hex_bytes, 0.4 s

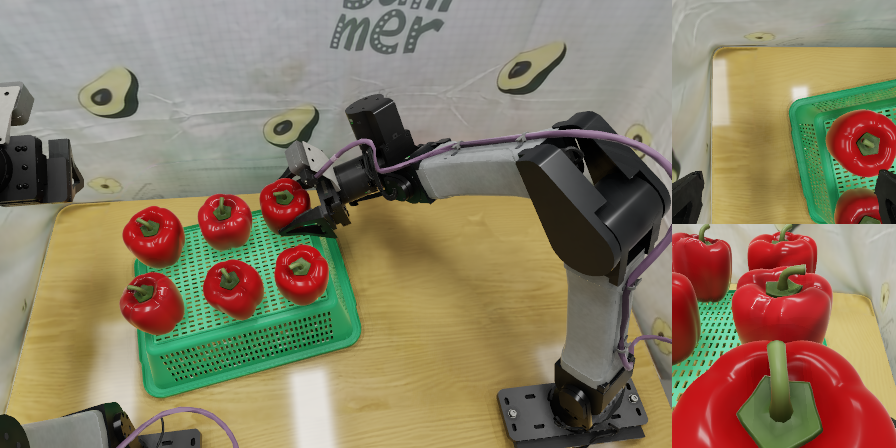R -79 624 402, -92 29 -26, -27 1 96, 69. L -350 474 340, -2 89 45, 100 -2 8, 89. Camera 773, 0 86 52, 100 0 0

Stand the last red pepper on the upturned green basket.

8137E380A8137FD80600A800800800800800800003
